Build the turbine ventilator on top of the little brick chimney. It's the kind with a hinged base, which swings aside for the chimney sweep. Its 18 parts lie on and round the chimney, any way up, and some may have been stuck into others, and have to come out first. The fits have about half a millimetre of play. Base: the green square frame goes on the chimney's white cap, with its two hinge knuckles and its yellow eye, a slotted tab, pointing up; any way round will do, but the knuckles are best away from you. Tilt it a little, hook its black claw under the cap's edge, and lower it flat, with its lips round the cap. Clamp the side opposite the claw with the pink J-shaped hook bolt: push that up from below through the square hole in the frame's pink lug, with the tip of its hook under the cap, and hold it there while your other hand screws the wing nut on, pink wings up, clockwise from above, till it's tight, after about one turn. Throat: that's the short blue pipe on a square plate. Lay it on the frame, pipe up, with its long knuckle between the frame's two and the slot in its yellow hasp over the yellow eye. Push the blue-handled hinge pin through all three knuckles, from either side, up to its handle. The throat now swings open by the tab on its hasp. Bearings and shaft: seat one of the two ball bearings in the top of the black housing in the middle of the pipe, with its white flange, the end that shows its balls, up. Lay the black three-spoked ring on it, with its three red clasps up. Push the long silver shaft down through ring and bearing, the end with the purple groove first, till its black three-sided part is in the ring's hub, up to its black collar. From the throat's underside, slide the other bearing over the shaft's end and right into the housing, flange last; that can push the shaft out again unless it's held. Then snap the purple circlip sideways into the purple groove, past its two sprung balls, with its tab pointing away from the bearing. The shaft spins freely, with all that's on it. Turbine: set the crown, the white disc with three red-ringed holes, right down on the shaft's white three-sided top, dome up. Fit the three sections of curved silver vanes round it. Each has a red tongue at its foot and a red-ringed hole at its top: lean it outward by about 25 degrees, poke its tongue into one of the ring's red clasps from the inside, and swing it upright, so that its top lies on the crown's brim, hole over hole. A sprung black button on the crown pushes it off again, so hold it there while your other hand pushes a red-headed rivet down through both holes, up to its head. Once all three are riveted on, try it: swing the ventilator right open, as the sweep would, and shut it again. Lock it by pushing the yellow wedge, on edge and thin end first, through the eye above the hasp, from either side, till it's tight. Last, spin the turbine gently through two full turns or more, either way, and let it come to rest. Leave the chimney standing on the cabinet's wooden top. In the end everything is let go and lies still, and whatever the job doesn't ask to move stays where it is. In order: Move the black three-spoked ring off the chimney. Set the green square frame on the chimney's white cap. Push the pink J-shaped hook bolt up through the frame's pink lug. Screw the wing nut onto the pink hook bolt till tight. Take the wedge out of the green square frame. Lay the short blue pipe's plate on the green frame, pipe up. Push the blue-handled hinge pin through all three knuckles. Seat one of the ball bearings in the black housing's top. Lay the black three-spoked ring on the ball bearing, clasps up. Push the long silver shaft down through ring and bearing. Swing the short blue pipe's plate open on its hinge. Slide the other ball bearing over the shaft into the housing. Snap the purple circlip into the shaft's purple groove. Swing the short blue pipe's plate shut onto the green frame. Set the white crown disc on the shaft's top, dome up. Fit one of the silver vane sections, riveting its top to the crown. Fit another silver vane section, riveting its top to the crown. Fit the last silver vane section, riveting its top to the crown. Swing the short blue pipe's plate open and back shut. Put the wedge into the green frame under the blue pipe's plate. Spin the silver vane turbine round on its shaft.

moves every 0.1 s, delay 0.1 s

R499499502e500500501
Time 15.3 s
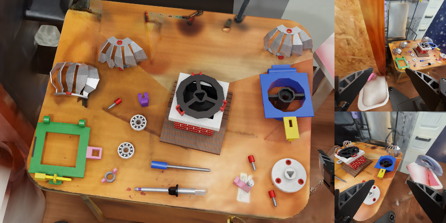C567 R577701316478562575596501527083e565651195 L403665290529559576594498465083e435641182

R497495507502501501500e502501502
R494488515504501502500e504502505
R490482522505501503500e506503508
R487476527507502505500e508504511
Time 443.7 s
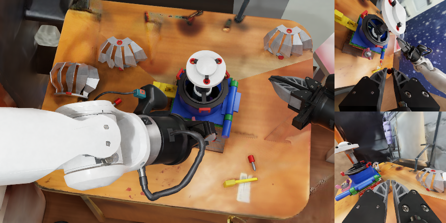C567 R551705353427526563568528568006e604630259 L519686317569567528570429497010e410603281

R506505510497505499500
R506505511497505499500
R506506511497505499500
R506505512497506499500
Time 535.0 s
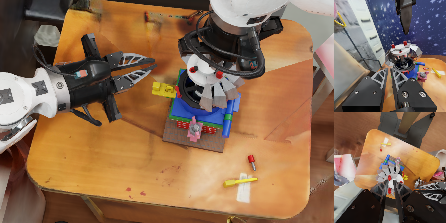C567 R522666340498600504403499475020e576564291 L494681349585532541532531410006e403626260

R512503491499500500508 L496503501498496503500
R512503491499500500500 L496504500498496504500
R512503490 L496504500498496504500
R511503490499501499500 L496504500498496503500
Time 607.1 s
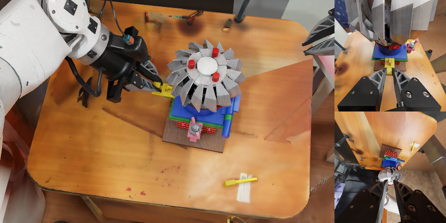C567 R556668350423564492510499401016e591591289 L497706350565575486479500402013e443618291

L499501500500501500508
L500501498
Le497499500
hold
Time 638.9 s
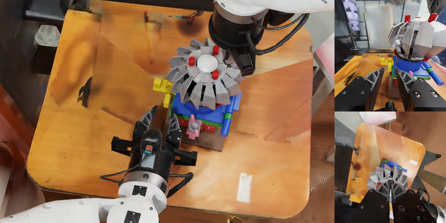C567 R524674346500600500517500402000e549559292 L499702337521533592598499478026e420641262

R501502505
R500501507
R500501508
R498501509
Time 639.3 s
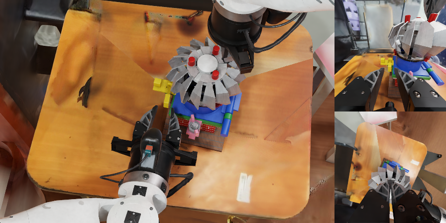C567 R523675348500600500517500402000e549561293 L499702337521533592598499478026e420641262

R496501511
R493501511
R490501511
R486501508
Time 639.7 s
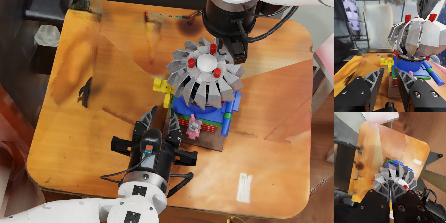C567 R521675352501600500517500402000e547564294 L499702337521533592598499478026e420641262

R483501504
R483501499
R483501496
R485501491
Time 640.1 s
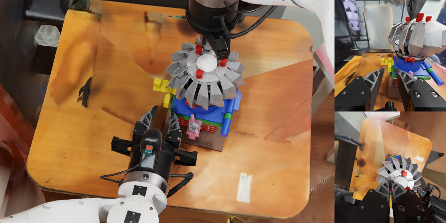C567 R514675353501600500517500402000e543566294 L499702337521533592598499478026e420641262

R487501488
R492500484
R495499483
R500499482
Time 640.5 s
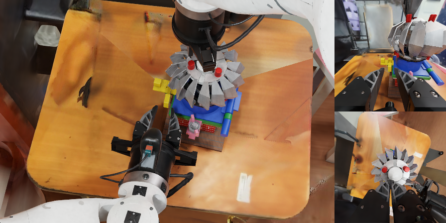C567 R510675347501600500517500402000e542563293 L499702337521533592598499478026e420641262

R505499483
R510500485
R513500487
R515500491
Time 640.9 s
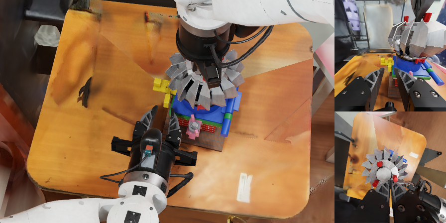C567 R512675342501600500518500402000e544559292 L499702337521533592598499478026e420641262

R518499495
R519500501
R519500504
R516500509
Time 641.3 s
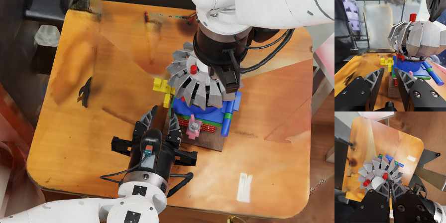C567 R519675340500600500518500402000e548557291 L499702337521533592598499478026e420641262

R514500512
R510500516
R507501517
R501501517
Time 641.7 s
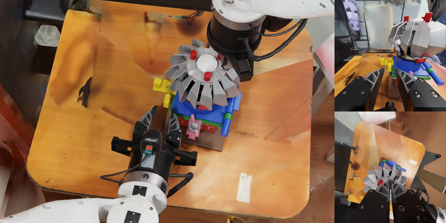C567 R523675346500600500518500402000e549559292 L499702337521533592598499478026e420641262

R498501514
R497501511
R499501507
R499502504
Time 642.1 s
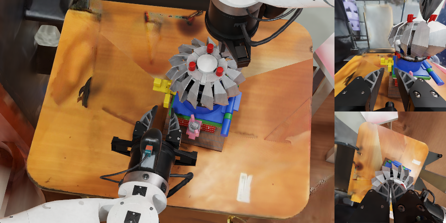C567 R522675351500600500517500402000e548562294 L499702337521533592598499478026e420641262

R498501504
R497501504
R496501504
R496501504
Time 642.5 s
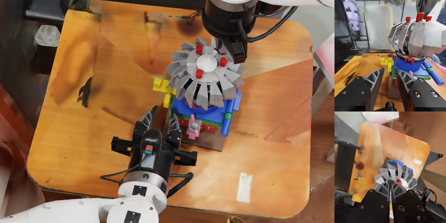C567 R521675352501600500517500402000e547564294 L499702337521533592598499478026e420641262

R496501504
R498501503
R499501501
hold
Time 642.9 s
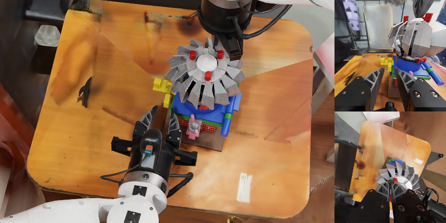C567 R520675353501600500517500402000e546565295 L499702337521533592598499478026e420641262

hold
hold
hold
hold
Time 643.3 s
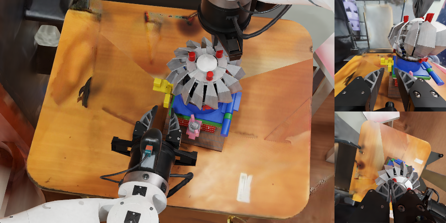C567 R520675353501600500517500402000e546565295 L499702337521533592598499478026e420641262

hold
R493500501
R486500502
R482500499
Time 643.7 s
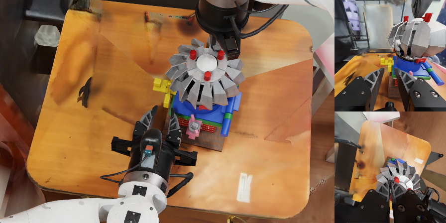C567 R518675353501600500517500402000e545566295 L499702337521533592598499478026e420641262

R482500496
R485500491
R487500488
R492499485
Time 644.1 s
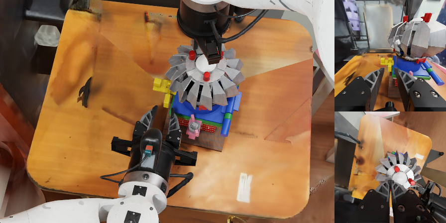C567 R511675351501600500517500401000e542565294 L499702337521533592598499478026e420641262

R494499483
R500499482
R505499482
R510499485
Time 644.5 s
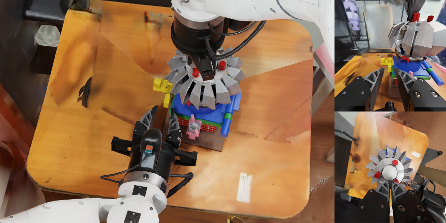C567 R511675344501600500518500402000e543561292 L499702337521533592598499478026e420641262

R512499487
R515499491
R518499495
R520499501
